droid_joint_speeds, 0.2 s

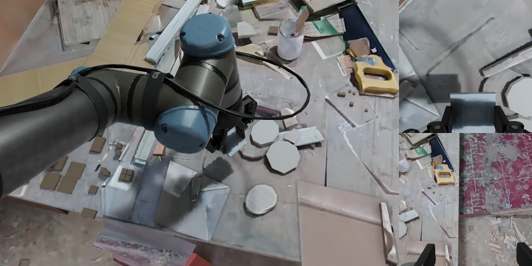R joints -72 -54 -111 -78 84 15, 372 -321 430, 47 2 -88, 1 -100 -2, 88. L joints -91 -93 -126 -52 86 -54, 419 109 88, 0 -6 -100, 79 -61 4, 49. Camera 77 -2 767, 44 23 -86, 25 -96 -13

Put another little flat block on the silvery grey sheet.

[0.00, 0.00, 0.00, 0.00, 0.00, 0.00, 0.00, 0.43, 0.77, -0.70, -0.07, 0.07, -0.60, 0.56]
